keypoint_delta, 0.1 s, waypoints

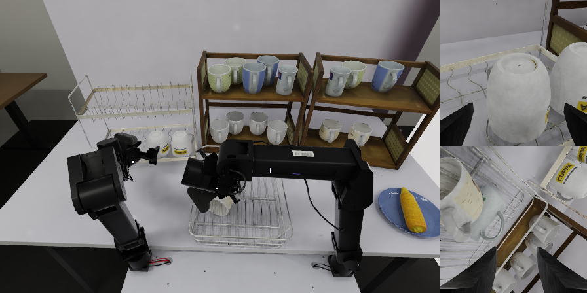R -15 509 479, -13 67 73, -56 -66 50, 38. L -280 587 698, 35 26 90, 93 0 -36, 87. Camera 704, 0 65 76, 100 0 0

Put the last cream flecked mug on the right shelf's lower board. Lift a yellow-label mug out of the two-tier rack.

R505521486531503493504517491 L499501500505498499496500502
